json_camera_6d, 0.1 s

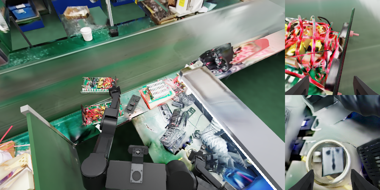R 386 429 1095, 26 3 97, 87 43 -25, 47. L -270 -68 1439, -25 -45 86, 96 -20 17, 56. Camera 1227, 3 -56 -83
{"right": {"position": [0.386, 0.429, 1.095], "rotation": [0.421, -0.903, -0.084, 0.869, 0.428, -0.247], "gripper": 0.047}, "left": {"position": [-0.270, -0.068, 1.439], "rotation": [-0.095, -0.869, -0.485, 0.964, -0.201, 0.173], "gripper": 0.056}}

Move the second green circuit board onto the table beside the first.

{"right": {"position": [0.386, 0.429, 1.095], "rotation": [0.422, -0.903, -0.086, 0.869, 0.429, -0.248], "gripper": 0.047}, "left": {"position": [-0.270, -0.068, 1.439], "rotation": [-0.095, -0.869, -0.485, 0.964, -0.201, 0.173], "gripper": 0.053}}
